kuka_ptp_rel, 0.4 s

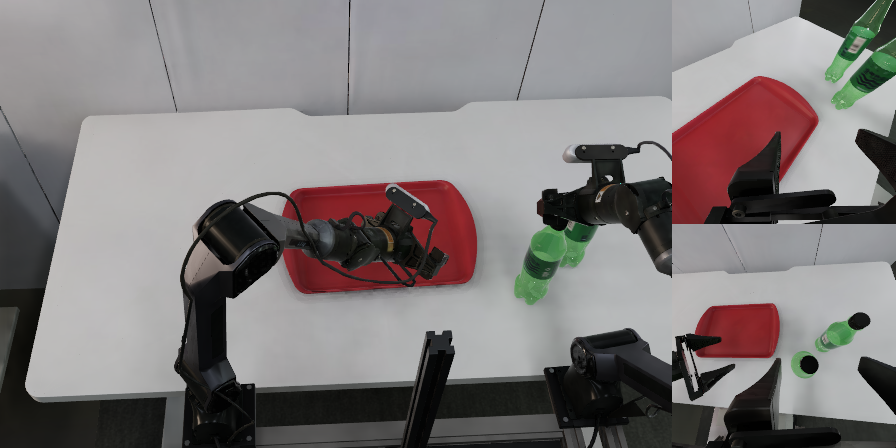R joints 8 46 -45 -3 55 8, 221 -288 283, 59 8 -80, 3 -100 -7, 97. L joints -55 101 -48 7 -8 -14, 253 -56 150, 42 -62 -66, -76 -64 11, 96. Camera -469 153 1216, 59 -5 -81, -7 -100 0

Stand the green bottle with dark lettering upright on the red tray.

R: PTP_REL {A1 -1.24, A2 -28.09, A3 10.34, A4 -0.11, A5 5.06, A6 -1.33}
R: GRIP(97.0)
L: PTP_REL {A1 -4.51, A2 10.86, A3 -5.93, A4 8.22, A5 -18.19, A6 2.36}
